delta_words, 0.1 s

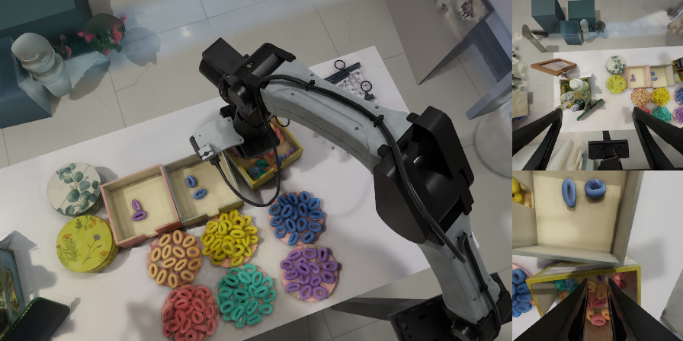R -27 719 263, -17 98 -11, -49 1 87, 28. L -377 440 -1, -16 88 45, 95 1 32, 98. Camera 759, 0 96 29, 100 0 0

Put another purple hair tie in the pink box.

R left 1 down 6 tipaway 0 L right 0 tipaway 0 open 1
